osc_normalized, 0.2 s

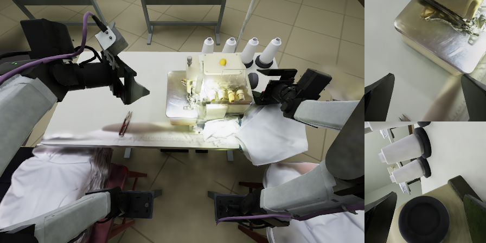R 464 -292 86, 88 14 -46, -47 2 -88, 87. L 353 146 211, 52 -74 -43, -81 -59 3, 86. Camera 68 -3 554, 41 3 -91, 3 -100 -2

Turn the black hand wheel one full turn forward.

[0.022, 0.043, -0.018, -0.003, -0.008, -0.009, -1.00, 0.000, 0.000, 0.000, 0.000, 0.000, 0.000, -0.99]
